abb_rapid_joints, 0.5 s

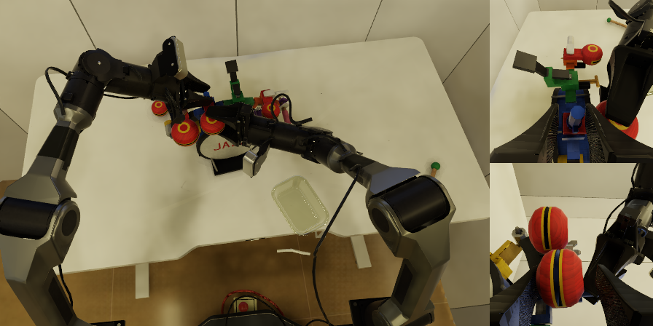R joints 21 114 -66 -60 -61 -54, 399 23 229, 34 94 0, -3 1 100, 56. L joints -15 116 -112 -51 70 79, 442 39 261, 16 -79 -59, -99 -14 -7, 26. Camera -7 -15 868, 43 -3 -90, -7 -100 -1
T_ROB_R: MoveAbsJ [20.7,113.9,-66.5,-60.4,-61.2,-54.3], vmax, fine, tool0;
T_ROB_R: g_MoveTo 56.5;
T_ROB_L: MoveAbsJ [-14.5,115.9,-112.1,-51.4,69.6,79.4], vmax, fine, tool0;
T_ROB_L: g_MoveTo 26.4;

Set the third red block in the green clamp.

T_ROB_R: MoveAbsJ [18.0,112.3,-62.8,-61.8,-63.9,-55.5], vmax, fine, tool0;
T_ROB_R: g_MoveTo 70.1;
T_ROB_L: MoveAbsJ [-12.6,112.0,-108.4,-51.4,69.0,79.9], vmax, fine, tool0;
T_ROB_L: g_MoveTo 55.6;
